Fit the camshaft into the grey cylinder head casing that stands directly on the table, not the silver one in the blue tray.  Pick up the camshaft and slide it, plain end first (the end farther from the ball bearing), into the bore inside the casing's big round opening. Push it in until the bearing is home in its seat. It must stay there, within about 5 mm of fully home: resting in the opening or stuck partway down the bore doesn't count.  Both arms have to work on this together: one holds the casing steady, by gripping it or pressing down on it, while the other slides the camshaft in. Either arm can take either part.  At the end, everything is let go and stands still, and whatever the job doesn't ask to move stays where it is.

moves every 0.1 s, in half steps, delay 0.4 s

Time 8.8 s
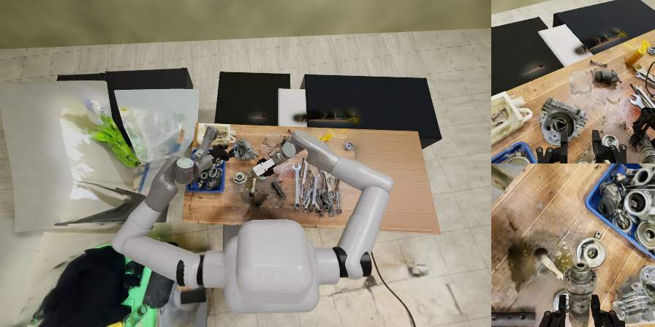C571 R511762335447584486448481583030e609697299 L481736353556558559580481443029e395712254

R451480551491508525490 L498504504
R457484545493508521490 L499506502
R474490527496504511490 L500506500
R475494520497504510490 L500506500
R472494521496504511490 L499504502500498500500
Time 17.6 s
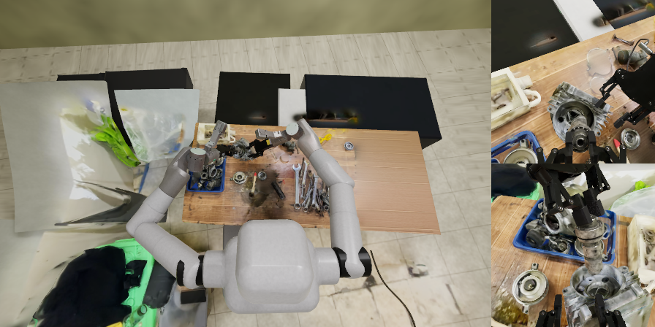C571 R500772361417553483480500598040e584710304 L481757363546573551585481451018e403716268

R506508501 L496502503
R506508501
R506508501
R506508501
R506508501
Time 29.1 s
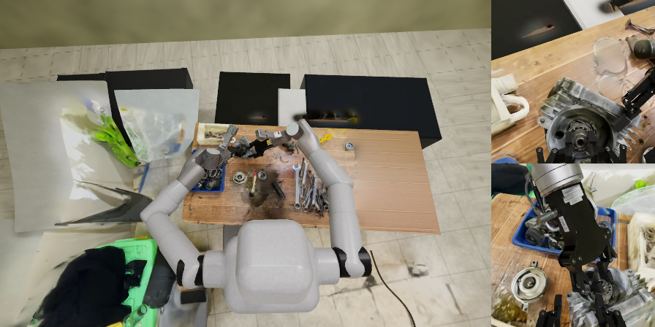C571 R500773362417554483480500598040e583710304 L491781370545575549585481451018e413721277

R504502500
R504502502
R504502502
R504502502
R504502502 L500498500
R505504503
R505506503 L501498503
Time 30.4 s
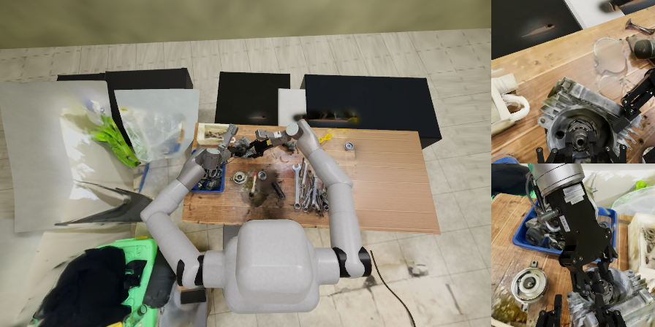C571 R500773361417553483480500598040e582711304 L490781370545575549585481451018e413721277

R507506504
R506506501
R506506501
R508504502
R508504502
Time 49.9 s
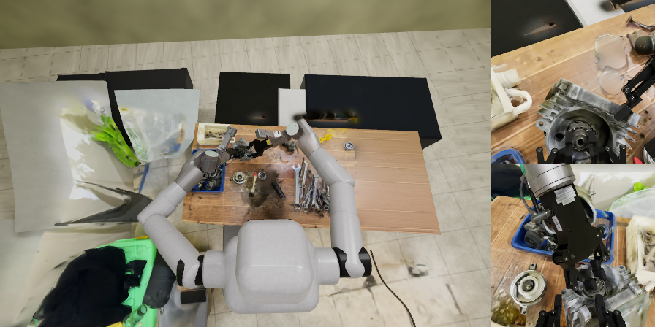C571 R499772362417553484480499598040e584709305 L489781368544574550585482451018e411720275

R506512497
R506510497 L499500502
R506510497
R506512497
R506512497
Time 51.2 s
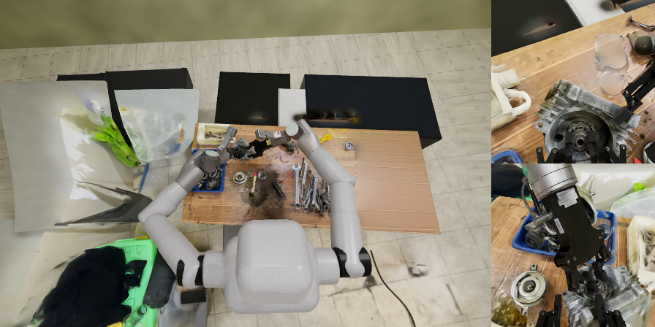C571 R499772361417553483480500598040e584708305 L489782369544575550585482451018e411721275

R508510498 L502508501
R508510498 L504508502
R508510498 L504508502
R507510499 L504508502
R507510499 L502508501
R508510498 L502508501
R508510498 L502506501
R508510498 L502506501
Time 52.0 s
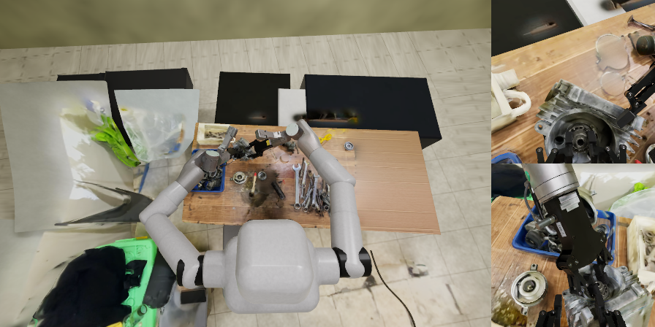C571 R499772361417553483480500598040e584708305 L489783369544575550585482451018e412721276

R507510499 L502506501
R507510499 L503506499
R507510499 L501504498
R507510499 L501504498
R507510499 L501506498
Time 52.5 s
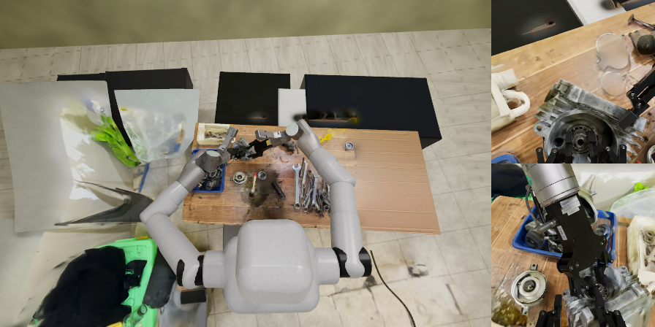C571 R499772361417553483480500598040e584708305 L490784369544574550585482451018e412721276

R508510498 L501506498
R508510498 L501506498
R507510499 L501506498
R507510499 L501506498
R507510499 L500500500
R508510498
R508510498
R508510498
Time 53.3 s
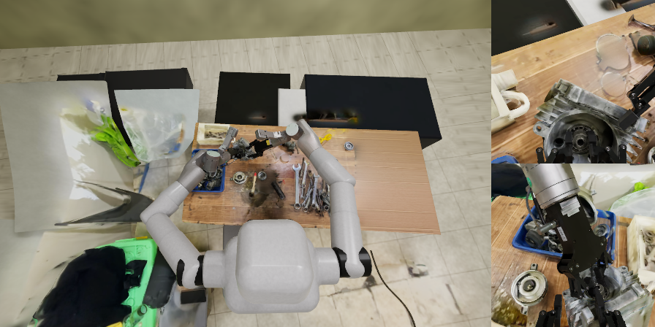C571 R499772361417553483480500598040e584708305 L490784370544574550585482451018e412722276

R507510499
R507510499
R507510499 L500500500500500500514
R507510499 L500500500500500500509
R507510499 L500500500500500500507
R508510498
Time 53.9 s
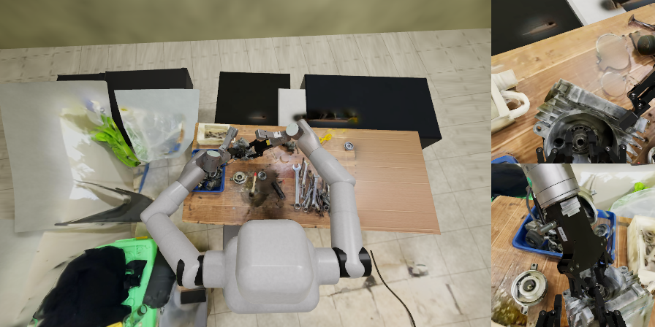C571 R499772361417553483480500598040e584708305 L490784370544574550585482451018e412722276

R507510499
R507510499
R507510499 L496494498
R507510499 L496486495
R512492500 L491474495
R516474500 L491466495
R525468505 L486456492
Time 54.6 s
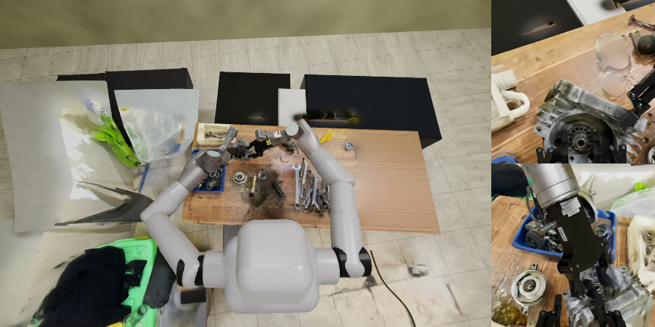C571 R499772361417553483480500598040e584707305 L490784369544575550585482451026e412721276

R523468508 L487454491
R519476506 L487460495
R515480506 L491468495
R513486505 L491474495
R509488505 L493476496
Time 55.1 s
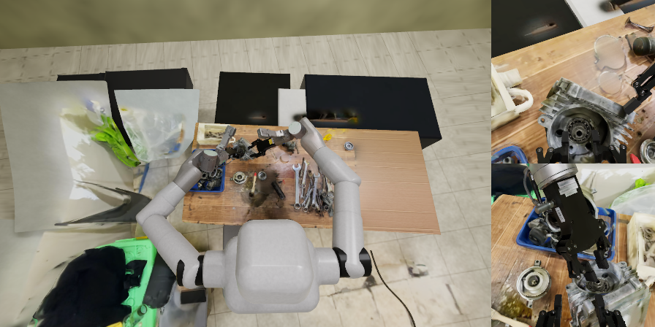C571 R504769361418555483480501598040e588705305 L487776367544575550586482451026e409719274

R507488504 L495480497
R507488504 L496484498
R505490503 L496486498
R504490502 L496486498
R504488502e503484504 L496484498
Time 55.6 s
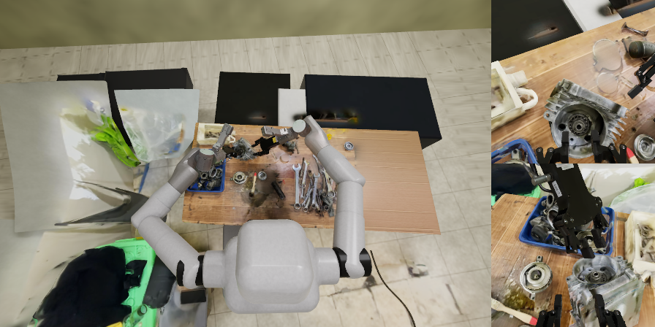C571 R507767362418555483480501598040e591704305 L485771366544575550586482451026e406717273

R504488502e503484504 L496486498
R505494503 L498492499
R499494502 L500496500
R497494501
R497494501
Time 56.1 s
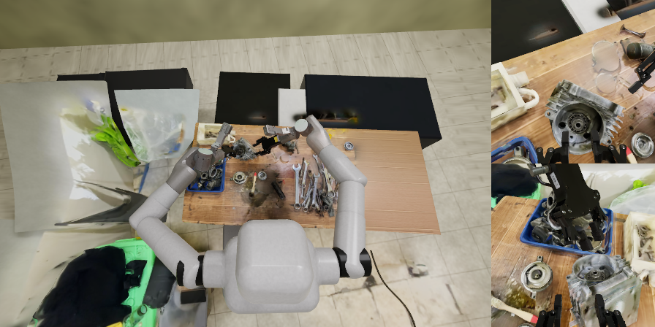C571 R509766362418554483481501598040e592703305 L484768365544575550585482451026e405716272

R497494501
R497494501
R497496501
hold
hold
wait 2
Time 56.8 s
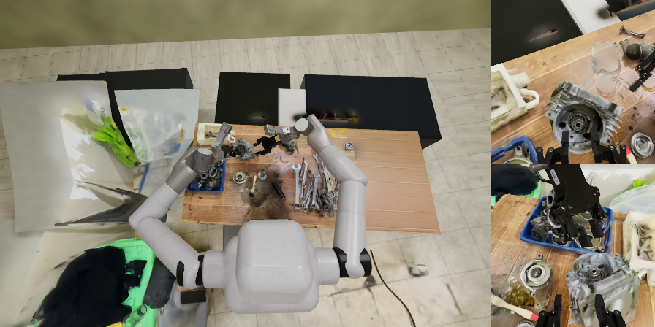C571 R509765363418554483481501598040e592702305 L484767365544574550585482451026e405715272

hold
hold
hold
hold
hold
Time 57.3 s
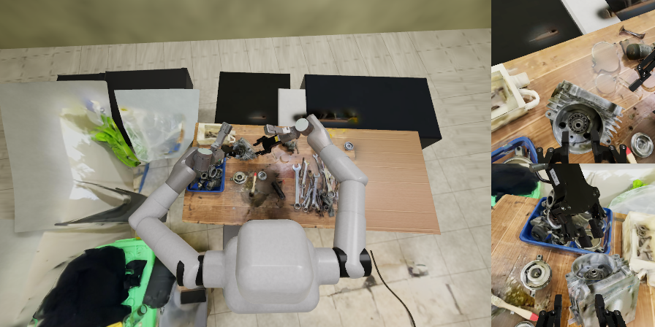C571 R509765363418554483480501598040e592702305 L484767365544574550585482451026e405715272

hold
hold
hold
hold
hold
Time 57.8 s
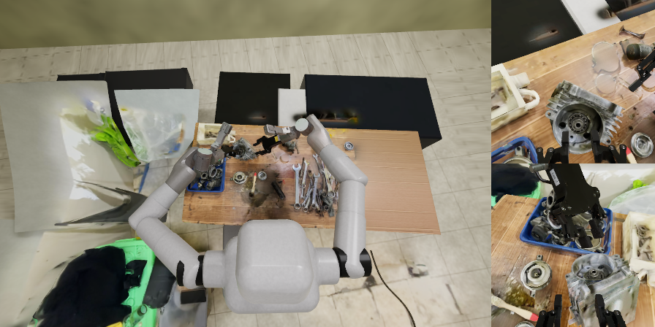C571 R509765363418554483480501598040e592702305 L484767365544574550585482451026e405715272

done
